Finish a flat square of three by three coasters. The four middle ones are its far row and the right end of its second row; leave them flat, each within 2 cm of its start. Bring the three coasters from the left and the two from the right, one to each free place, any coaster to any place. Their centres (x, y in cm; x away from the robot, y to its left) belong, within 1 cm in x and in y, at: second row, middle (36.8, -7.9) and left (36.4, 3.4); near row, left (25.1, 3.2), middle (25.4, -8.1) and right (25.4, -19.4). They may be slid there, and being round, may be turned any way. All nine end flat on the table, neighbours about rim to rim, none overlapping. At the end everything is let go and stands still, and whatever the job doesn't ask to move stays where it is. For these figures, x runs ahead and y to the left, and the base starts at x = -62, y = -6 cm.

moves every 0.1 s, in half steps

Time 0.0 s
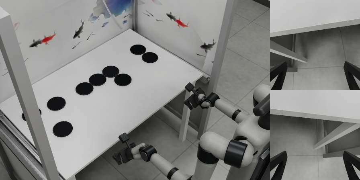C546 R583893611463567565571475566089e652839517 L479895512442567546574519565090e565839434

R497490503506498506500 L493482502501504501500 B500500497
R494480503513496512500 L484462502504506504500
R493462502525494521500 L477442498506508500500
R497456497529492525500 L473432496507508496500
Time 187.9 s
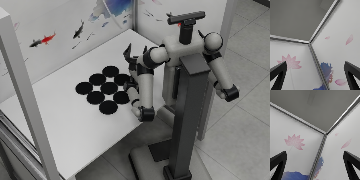C546 R580801650456413523587466537090e627837570 L505800626521413545592533521090e513836533

done
